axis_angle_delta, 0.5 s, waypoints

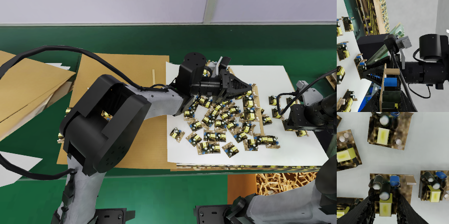R 253 -423 48, 13 -1 -99, -8 -100 0, 23. L 339 -263 129, -9 -100 -2, -15 -1 99, 16. Camera 45 -18 523, 49 -2 -87, -3 -100 1

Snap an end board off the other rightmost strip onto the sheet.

right position: 0.0 0.0 -1.9; rotation: 0.41 0.72 0.56 0.9; gripper: 0.0
left position: -0.1 0.0 0.3; rotation: -0.57 -0.73 0.36 1.0; gripper: 0.0
